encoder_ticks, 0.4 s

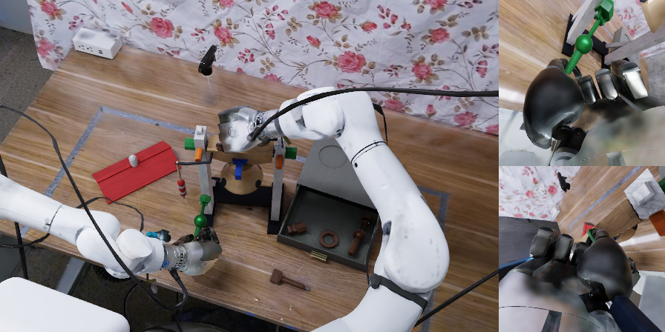R joints 39 -46 -86 -90 -76 56 -25, 574 -19 325, 48 11 -87, 23 -97 0, 6, tips 5 -163 233, 5 -177 235, 9 -149 145, 31 -152 138, 49 -153 126. L joints -11 53 108 -132 96 -17 -42, 433 48 70, 76 36 -55, 25 -93 -26, 13, tips -30 160 222, -29 183 221, -17 159 128, 3 162 122, 21 171 111. Camera -113 -283 1311, 53 19 -83, 33 -94 0
2495,1529,1072,1029,1187,2691,1759,6,5,-163,233,5,-177,235,9,-149,145,31,-152,138,49,-153,126,1927,2646,3279,541,3143,1851,1567,13,-30,160,222,-29,183,221,-17,159,128,3,162,122,21,171,111

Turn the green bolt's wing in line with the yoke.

2495,1529,1072,1029,1187,2691,1759,0,5,-163,233,5,-177,235,9,-149,145,31,-152,138,49,-153,126,2064,2421,3248,686,3273,1943,1392,4,-30,159,223,-29,183,221,-17,159,128,3,162,122,21,171,111
